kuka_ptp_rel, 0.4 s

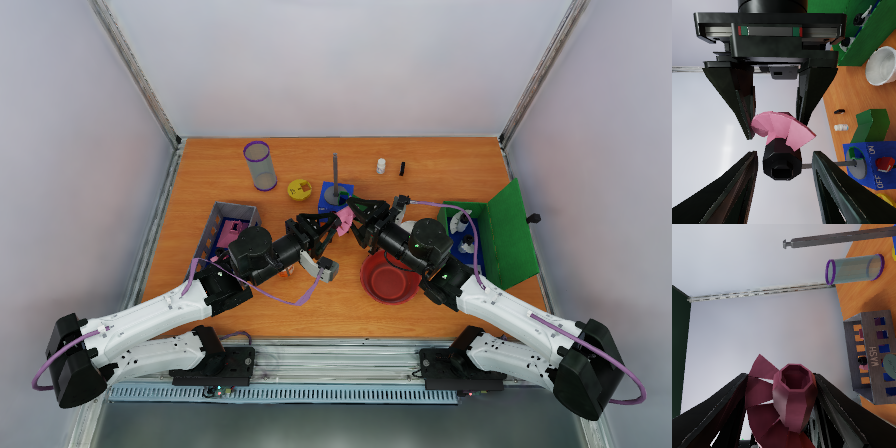R joints 45 59 36 23 -5 96, 254 -32 317, 64 77 0, -9 7 -99, 45. L joints -55 56 39 10 -3 89, 220 12 312, 61 -78 -12, -9 7 -99, 43. Camera -160 -12 966, 51 2 -86, 1 -100 -1

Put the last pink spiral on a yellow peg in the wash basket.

R: GRIP(39.4)
L: PTP_REL {A1 0.00, A2 -0.02, A3 -0.05, A4 0.10, A5 0.00, A6 0.00}
L: GRIP(24.1)
